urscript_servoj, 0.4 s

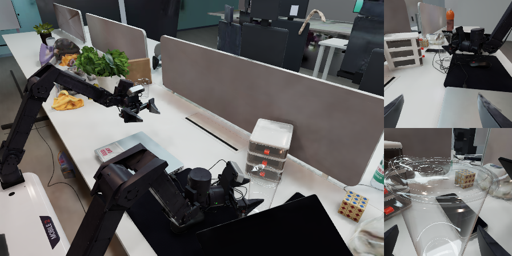R joints 4 126 60 63 32 0, 555 -342 87, 89 -45 -7, -45 -89 3, 85. L joints 1 124 85 18 81 21, 495 138 169, 16 -98 -7, -99 -16 0, 86. Camera 69 -636 641, 55 65 -52, 76 -65 0
servoj([0.0680, 2.2011, 1.0523, 1.0999, 0.5531, 0.0008]) # right
rq_move(4) # right
servoj([0.0096, 2.1585, 1.4892, 0.3150, 1.4123, 0.3743]) # left
rq_move(2) # left

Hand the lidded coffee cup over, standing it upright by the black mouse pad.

servoj([0.1548, 1.9927, 0.8444, 1.1260, 0.6482, 0.0036]) # right
rq_move(0) # right
servoj([0.0108, 2.1611, 1.4807, 0.3087, 1.4147, 0.3666]) # left
rq_move(0) # left
